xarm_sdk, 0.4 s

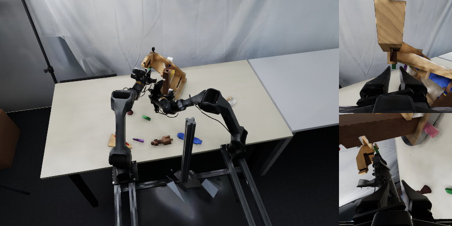R 396 96 149, 88 36 -31, -37 10 -92, 30. L 568 90 165, 87 -48 -6, -48 -88 2, 20. Camera -560 166 1146, 62 -12 -78, -18 -98 0
right.set_servo_cartesian([396.0, 95.6, 148.5, -108.7, 12.6, -72.2])
right.set_gripper_position(262)
left.set_servo_cartesian([568.3, 89.9, 164.8, 161.0, -86.4, -9.9])
left.set_gripper_position(172)

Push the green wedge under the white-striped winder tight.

right.set_gripper_position(264)
left.set_servo_cartesian([575.8, 90.2, 158.6, -7.5, -86.9, 164.1])
left.set_gripper_position(0)
